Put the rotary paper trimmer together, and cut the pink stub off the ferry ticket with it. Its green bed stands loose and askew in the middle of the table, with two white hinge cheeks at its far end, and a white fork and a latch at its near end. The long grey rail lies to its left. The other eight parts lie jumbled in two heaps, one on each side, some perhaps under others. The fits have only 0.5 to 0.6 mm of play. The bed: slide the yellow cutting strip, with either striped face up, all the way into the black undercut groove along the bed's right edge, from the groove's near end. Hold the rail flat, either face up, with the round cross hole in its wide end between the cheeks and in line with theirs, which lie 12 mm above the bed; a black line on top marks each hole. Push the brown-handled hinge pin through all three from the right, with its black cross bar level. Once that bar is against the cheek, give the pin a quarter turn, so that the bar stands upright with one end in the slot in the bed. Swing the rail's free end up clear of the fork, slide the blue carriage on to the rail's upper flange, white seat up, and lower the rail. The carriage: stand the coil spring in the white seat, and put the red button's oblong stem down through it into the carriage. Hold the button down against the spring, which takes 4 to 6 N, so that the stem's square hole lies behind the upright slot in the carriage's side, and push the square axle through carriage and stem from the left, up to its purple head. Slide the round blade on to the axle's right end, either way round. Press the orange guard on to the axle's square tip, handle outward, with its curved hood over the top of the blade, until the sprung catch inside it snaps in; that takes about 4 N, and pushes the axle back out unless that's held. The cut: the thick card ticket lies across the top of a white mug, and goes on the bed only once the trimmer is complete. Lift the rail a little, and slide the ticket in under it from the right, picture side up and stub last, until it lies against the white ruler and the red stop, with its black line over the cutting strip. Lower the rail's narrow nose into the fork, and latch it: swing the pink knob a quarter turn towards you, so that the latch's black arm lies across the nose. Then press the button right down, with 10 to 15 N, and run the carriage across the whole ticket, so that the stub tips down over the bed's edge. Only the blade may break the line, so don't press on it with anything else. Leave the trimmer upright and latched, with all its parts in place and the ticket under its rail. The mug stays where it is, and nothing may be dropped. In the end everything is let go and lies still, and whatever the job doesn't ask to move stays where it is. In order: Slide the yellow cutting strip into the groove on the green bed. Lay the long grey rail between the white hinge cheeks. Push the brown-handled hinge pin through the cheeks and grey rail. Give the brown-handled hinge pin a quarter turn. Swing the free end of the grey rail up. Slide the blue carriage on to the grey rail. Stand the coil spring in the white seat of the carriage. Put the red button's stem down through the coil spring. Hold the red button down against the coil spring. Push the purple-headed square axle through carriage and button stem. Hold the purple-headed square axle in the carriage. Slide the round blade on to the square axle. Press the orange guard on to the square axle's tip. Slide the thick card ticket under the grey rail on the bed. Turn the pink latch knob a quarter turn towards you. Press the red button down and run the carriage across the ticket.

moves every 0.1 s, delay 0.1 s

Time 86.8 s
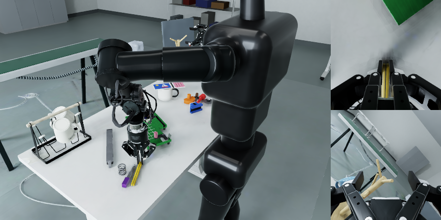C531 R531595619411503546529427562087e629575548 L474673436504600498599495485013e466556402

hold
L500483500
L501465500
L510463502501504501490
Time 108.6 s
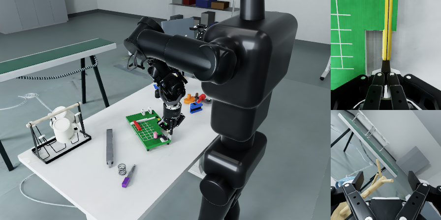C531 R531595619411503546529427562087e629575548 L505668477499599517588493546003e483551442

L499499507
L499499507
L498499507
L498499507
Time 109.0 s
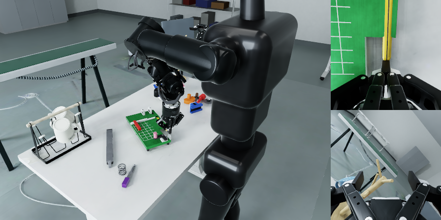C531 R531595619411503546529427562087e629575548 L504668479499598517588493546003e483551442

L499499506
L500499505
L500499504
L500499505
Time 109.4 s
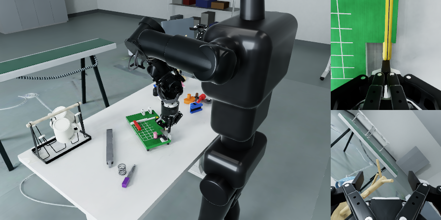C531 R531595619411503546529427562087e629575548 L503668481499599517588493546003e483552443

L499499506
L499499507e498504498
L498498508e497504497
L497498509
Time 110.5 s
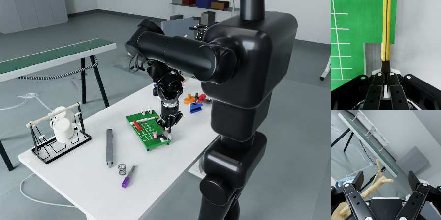C531 R531595619411503546529427562087e629575548 L503667481500599515589493546003e482551441

L491463493501501500500
L476462494501503501500
L466476494502503502540
L464492493502504502540e494485484
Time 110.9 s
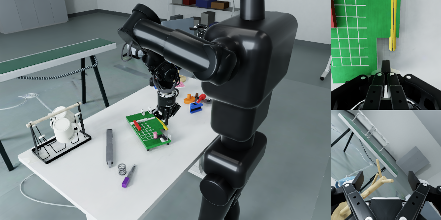C531 R531595619411503546529427562087e629575548 L498654478500599517590493543009e479541436

L464499490501504501530e494492486
L463498492501503502511
L463499491501503502500
L464500492501504501500
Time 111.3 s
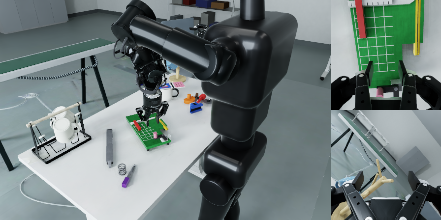C531 R531595619411503546529427562087e629575548 L483653475499598519593494536045e476538429

L464500491501503501500
L464500490501503501500
L465501490501503501500
L465501490501503501500
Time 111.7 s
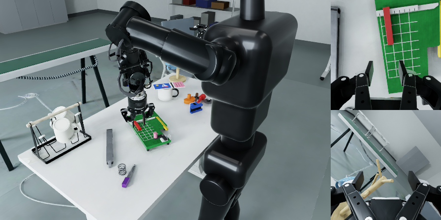C531 R531595619411503546529427562087e629575548 L468653472498598521595495530045e473538424

L465501490501503501500
L464501490501503501500
L465502490501503501500
L466502490501503501500
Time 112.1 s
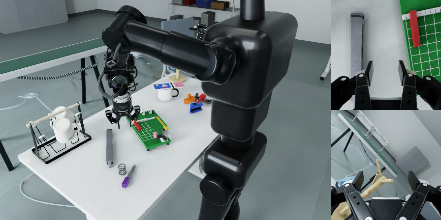C531 R531595619411503546529427562087e629575548 L454653470498597523597496523045e471540420

L470502491
L478502494500501501500
L486508496
L492513498500501500500
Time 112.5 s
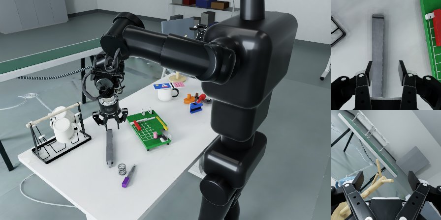C531 R531595619411503546529427562087e629575548 L442654467497597524598498520045e470544419

L495514499
L496512499
L497510499
L498508499500501500500
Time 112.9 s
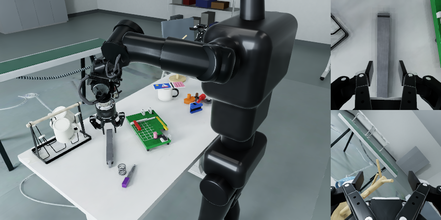C531 R531595619411503546529427562087e629575548 L439658467497597524598498520045e470549420

L498507500
L498507500
L498508499
L500506499e499508497
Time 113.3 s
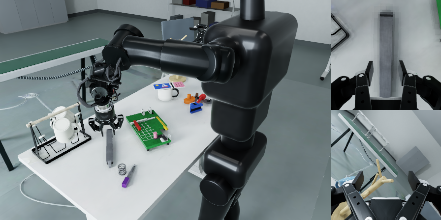C531 R531595619411503546529427562087e629575548 L438661467497597525598498519045e470551421

L501503500
hold
hold
hold
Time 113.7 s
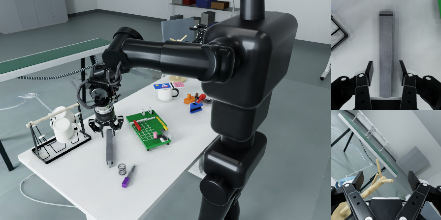C531 R531595619411503546529427562087e629575548 L438662467497597525598498518045e470554420

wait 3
L500508500
L500514501
L503516502
L503513503
L502509502
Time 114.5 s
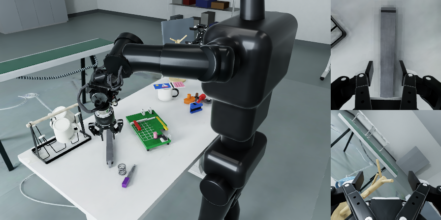C531 R531595619411503546529427562087e629575548 L437667467497597524598498519045e470558421

L502508502
L502508503
L502508503
L502507503
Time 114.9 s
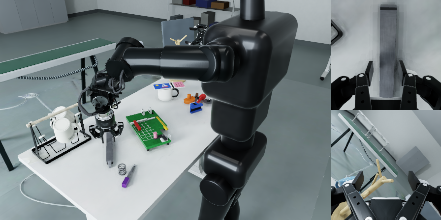C531 R531595619411503546529427562087e629575548 L437670467497597524598498519045e471561422

L502507502
L502504502
L502502502
L501500502501501500460
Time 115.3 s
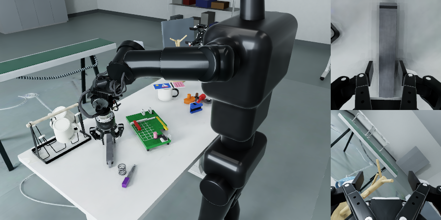C531 R531595619411503546529427562087e629575548 L437672467497597524598498519045e471563423

L502500502501501500460
L502500501500501499468
L502501500500501499475
L500501500500500500475
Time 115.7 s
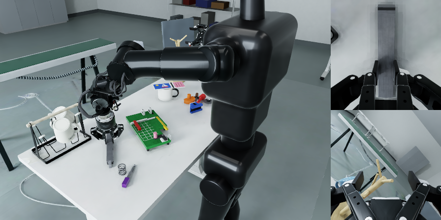C531 R531595619411503546529427562087e629575548 L438672468498597525598497518026e471563423

L500500500500500500475
hold
hold
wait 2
R502507495500497494460 L501485500
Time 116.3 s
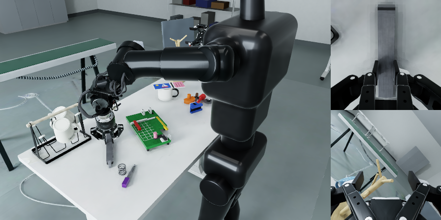C531 R531595619411503546529427562087e629574548 L437672468498597525598497518026e471562422

R504515490501494489460 L501470500
R504515490501494489461 L496466502
R504515490500494489480 L501467506501498502490
R504515489501494488492 L509467510
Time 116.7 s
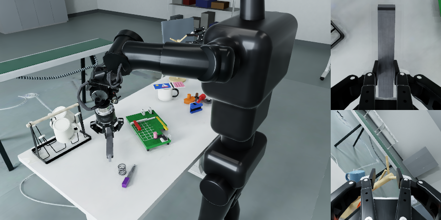C531 R533600615409515539515424563041e631571549 L439663467498597524598497518026e470554421

R504514490501494489500 L511467513501498500490
R503513490500494490500 L514472516501497500490
R504513490501494489500 L520477518501496501490
R504514491501494489500 L525479521502496501490
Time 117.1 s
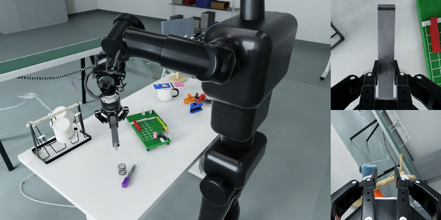C531 R534606611410530531496423564037e632567549 L445652472497597524597497523026e471544420

R502509494501497493500 L516485514
R503509495501497493500 L516489514501498500490
R504512491500495491500 L522490518500496500490
R504514490500494489500 L530489524501497500490
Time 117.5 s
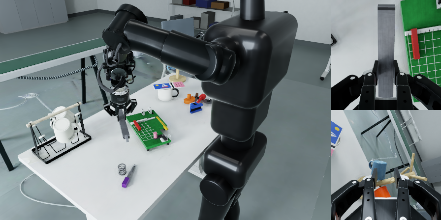C531 R535611608412541525483424563037e631565550 L454647477495597525596497528026e472539421

R503509494501496493500 L519492516
R502508495501497494500 L519494515500498501490
R504512492501495490500 L523494519500496501490
R504513490501494489500 L532494525501497500490e506501513
